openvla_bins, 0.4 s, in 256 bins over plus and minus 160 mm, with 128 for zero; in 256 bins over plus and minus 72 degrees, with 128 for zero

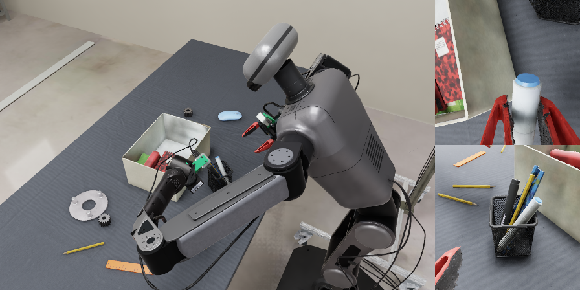R 129 -11 1391, -83 56 -5, -46 -62 64, 89. L -99 115 1273, 2 21 98, 68 71 -16, 16. Camera 1127, 0 -72 -69

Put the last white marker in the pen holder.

128 128 128 128 128 128 255 161 77 134 156 118 70 0
